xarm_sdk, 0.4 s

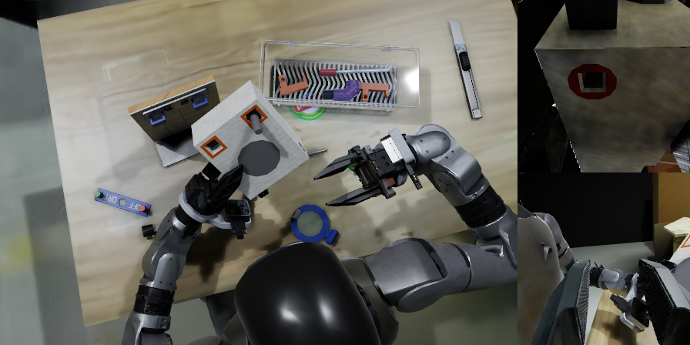R 139 -107 253, 9 97 22, 99 -6 -12, 34. L 247 -20 180, 29 -82 49, 70 -17 -70, 60. Camera 100 19 931, 15 -8 -99, -46 -89 0
right.set_servo_cartesian([138.7, -106.7, 253.1, -28.0, -75.3, -66.3])
right.set_gripper_position(347)
left.set_servo_cartesian([246.7, -20.2, 179.8, -54.9, 31.8, -140.3])
left.set_gripper_position(622)

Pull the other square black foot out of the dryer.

right.set_servo_cartesian([134.8, -108.0, 229.3, -48.7, -66.9, -48.1])
right.set_gripper_position(356)
left.set_servo_cartesian([246.4, -25.7, 178.6, -55.3, 30.1, -139.9])
left.set_gripper_position(194)
